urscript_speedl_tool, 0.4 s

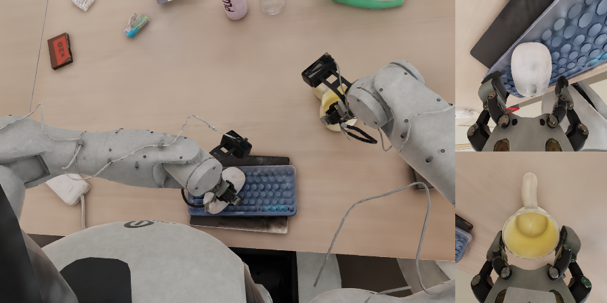R 85 798 282, -21 94 28, 79 -1 61, 104. L -212 817 95, 0 100 -6, 77 -4 -64, 99. Camera 859, -23 95 22, 97 24 0

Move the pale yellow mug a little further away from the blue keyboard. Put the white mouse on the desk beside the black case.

speedl(in_tool([0.008, -0.001, -0.017, 0.01, 0.01, -0.01]), a=5) # right
rq_move(88) # right
speedl(in_tool([-0.001, 0.001, -0.021, 0.00, 0.00, 0.00]), a=5) # left
rq_move(135) # left
